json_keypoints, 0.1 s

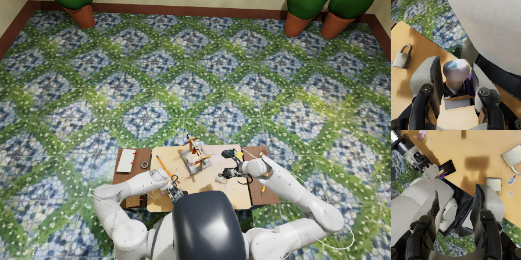R 327 -134 252, 5 59 -81, 36 -76 -54, 42. L 186 41 78, -54 -76 -35, -68 64 -36, 34. Camera 40 28 1324, 46 -1 -89, 3 -100 2
{"right": {"points": [320.7, -205.0, 348.9, 316.1, -110.7, 268.7, 338.3, -157.9, 235.7]}, "left": {"points": [251.5, 133.0, 119.8, 168.1, 58.7, 68.1, 204.9, 23.8, 87.5]}}

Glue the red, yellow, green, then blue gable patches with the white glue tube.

{"right": {"points": [320.8, -205.0, 349.0, 316.0, -110.3, 269.0, 338.4, -158.0, 235.6]}, "left": {"points": [246.4, 134.5, 146.0, 170.3, 53.2, 98.2, 193.0, 31.7, 110.3]}}
